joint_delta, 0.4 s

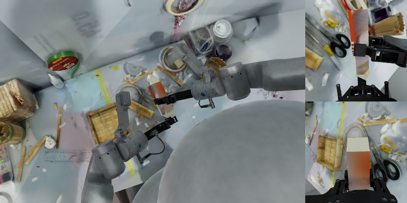R joints 59 60 -99 -122 118 12 -22, 302 -29 94, 24 64 -73, 25 -76 -59, 38. L joints 24 22 23 -123 -79 51 22, 230 -24 79, 25 -76 -60, -11 -63 77, 0. Camera 118 71 905, 22 -8 -97, -33 -94 0

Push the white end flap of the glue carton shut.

R500500500500500500500462 L463505508514462497524500
